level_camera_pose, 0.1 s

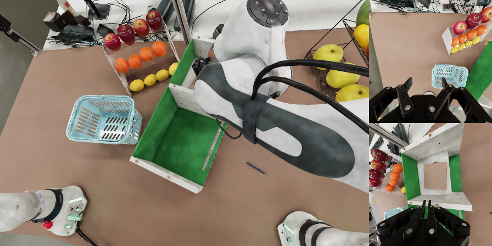R -22 532 337, -33 91 24, 79 41 -46, 10. L -692 353 463, -1 100 -7, 100 1 -4, 87. Camera 845, -16 93 32, 99 17 0
R495633334467591524579541454010 L327588366499600493600501496087

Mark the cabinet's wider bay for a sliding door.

R486636355457586526574550456000
